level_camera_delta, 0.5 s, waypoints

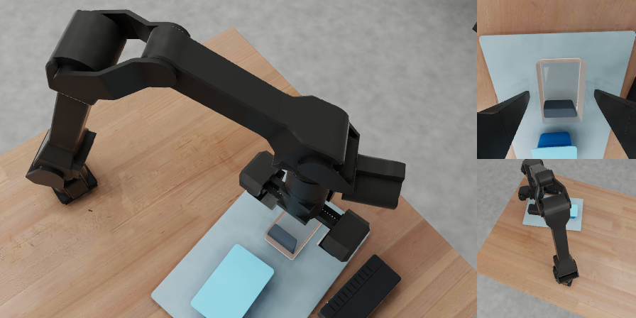R 88 675 255, 1 100 -1, 77 -1 -64, 86. Camera 709, 0 88 48, 100 0 0

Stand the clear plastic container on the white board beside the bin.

R499467500500501500501
